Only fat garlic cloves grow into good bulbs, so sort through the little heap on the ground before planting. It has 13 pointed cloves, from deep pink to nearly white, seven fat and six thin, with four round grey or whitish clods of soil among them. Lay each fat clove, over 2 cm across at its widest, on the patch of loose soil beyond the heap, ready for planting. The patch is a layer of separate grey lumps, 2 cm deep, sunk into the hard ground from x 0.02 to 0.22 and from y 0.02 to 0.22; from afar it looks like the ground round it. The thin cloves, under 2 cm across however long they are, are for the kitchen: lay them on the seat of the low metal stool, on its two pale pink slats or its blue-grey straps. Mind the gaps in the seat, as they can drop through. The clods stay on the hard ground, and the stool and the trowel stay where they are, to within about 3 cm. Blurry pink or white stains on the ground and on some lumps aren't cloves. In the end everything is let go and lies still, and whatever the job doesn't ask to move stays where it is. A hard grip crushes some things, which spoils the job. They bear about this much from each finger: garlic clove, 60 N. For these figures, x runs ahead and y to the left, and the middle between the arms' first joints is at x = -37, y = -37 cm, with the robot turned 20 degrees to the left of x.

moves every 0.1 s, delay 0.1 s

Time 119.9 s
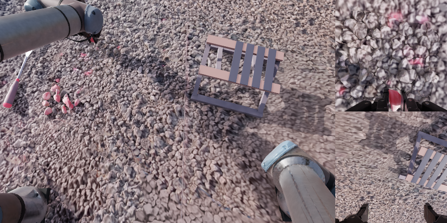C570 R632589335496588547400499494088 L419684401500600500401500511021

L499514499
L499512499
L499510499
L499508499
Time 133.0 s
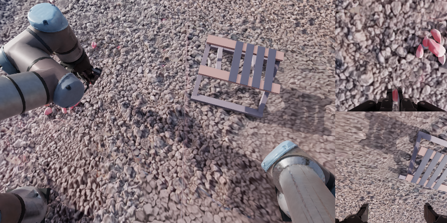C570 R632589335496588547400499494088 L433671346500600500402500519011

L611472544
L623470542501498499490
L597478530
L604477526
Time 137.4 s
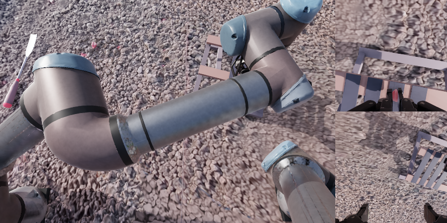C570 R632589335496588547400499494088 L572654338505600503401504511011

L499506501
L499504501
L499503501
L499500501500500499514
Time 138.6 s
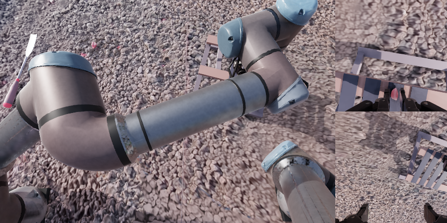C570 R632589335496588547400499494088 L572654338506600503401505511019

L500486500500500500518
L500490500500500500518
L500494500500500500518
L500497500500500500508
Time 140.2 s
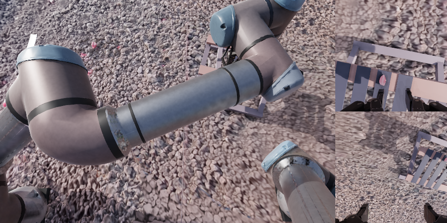C570 R632589335496588547400499494088 L563651347505600503400505507037

L398497563500490501500
L381498564500489501500
L404498549500491500500
L392500546500491500500
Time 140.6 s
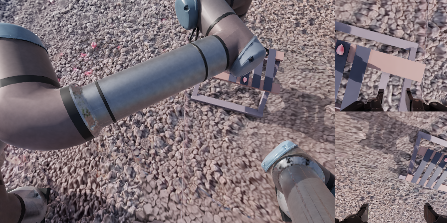C570 R632589335496588547400499494088 L538650361504600504400504499037

L378503542499490501500
L401503531499492501500
L382505528499490501500
L366508522499489501500
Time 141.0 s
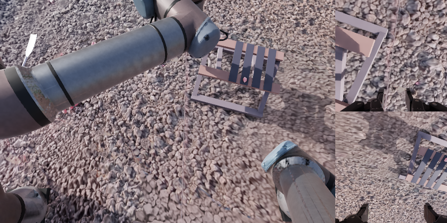C570 R632589335496588547400499494088 L513651370503600503400503491037

L390507515500491500500
L372510508500490500500
L359514498500489500500
L386512496500491500500
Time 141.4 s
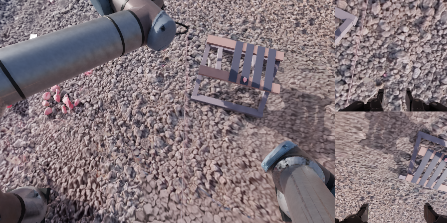C570 R632589335496588547400499494088 L483654374502600503401502483037

L371516486499490501500
L362520475499489501500
L389517477499491501500
L379520465499490500500
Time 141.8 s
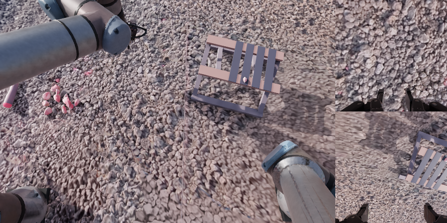C570 R632589335496588547400499494088 L451658370501600502403501474037

L374524454499489500500
L400519461499491500500
L394523450499491500500
L394526442499490500500
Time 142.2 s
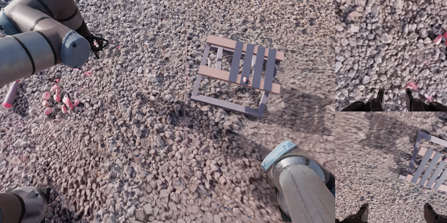C570 R632589335496588547400499494088 L424663361500600501406501467037

L390529432499490500500
L415524444500492500500
L419524440500492500500
L427524439500492500500
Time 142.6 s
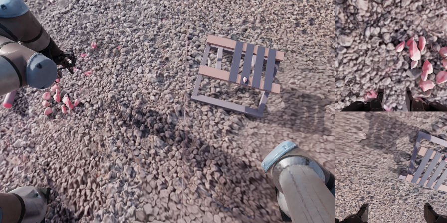C570 R632589335496588547400499494088 L401670346500600500409500459037

L430524438500492500500
L438523440499493500500
L449520448499494500500
L463515461500496500500
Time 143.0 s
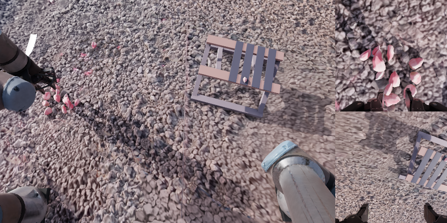C570 R632589335496588547400499494088 L385675332500600500411500454037

L477510474
L487506485
L493503492
L496501496
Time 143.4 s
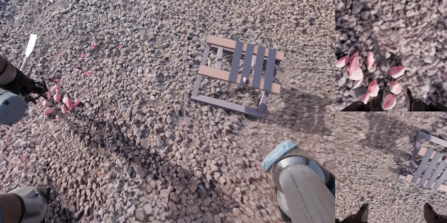C570 R632589335496588547400499494088 L380678326500600500412500452037

L498500498
hold
hold
hold
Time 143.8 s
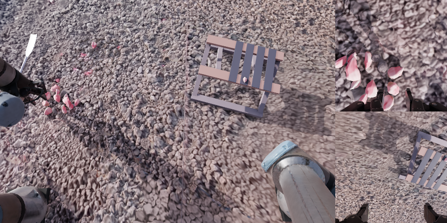C570 R632589335496588547400499494088 L379678325500600500412500452037

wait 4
L500503500
L501506501
L501509501
L501511501
L501513500
L501515500
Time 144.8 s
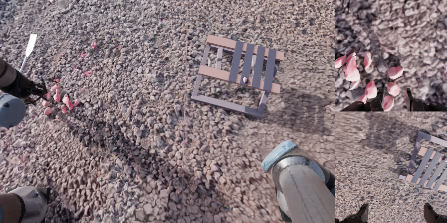C570 R632589335496588547400499494088 L379680326500600501412500452037

L501517500
L501518500
L501518500
L500518500
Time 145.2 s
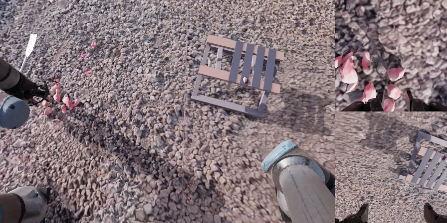C570 R632589335496588547400499494088 L379684326500600501412500452037

L500516499
L500515499
L500512499
L500509499
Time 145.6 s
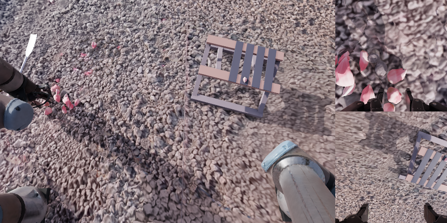C570 R632589335496588547400499494088 L379687326500600501412500452037

L500507500
L500505500
L500503500499500500463
L500502500499500500463
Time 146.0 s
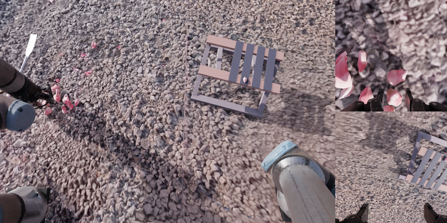C570 R632589335496588547400499494088 L379689326500600500412500452037

L500501500499500500463
L501501500
L501500500500500500474
L502500501500500500478
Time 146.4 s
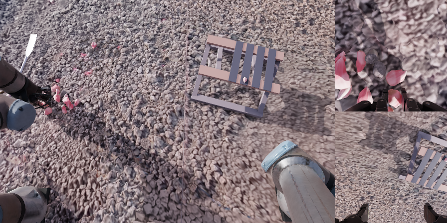C570 R632589335496588547400499494088 L379689325500600500412500452023

L502500501500500500478
L502500501500500500478
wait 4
L502496501
L502493501
L502488501
L501484501
L501481500
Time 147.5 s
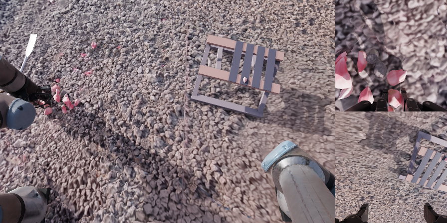C570 R632589335496588547400499494088 L379688325500600499412499452023

L500479500
L501478500
L501477500
L501477501
